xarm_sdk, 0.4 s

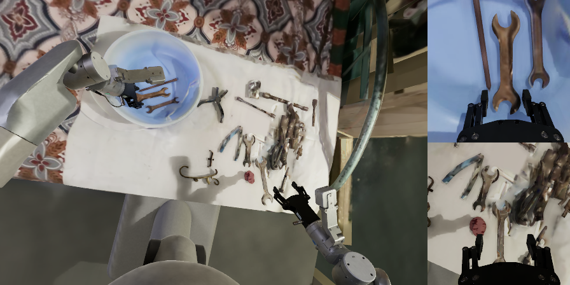R 261 -315 151, 54 26 -80, 43 -90 0, 64. L 451 239 28, 13 -22 -97, -87 -50 0, 49. Camera 309 72 713, 7 -19 -98, 24 -95 21
right.set_servo_cartesian([261.0, -315.2, 151.3, -179.8, -36.5, 25.3])
right.set_gripper_position(782)
left.set_servo_cartesian([450.7, 239.4, 28.2, -180.0, -14.7, -60.2])
left.set_gripper_position(595)

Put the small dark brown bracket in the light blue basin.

right.set_servo_cartesian([260.9, -315.2, 151.4, -179.9, -36.5, 25.3])
right.set_gripper_position(793)
left.set_servo_cartesian([437.5, 215.9, 86.3, -164.3, -17.1, -74.2])
left.set_gripper_position(596)
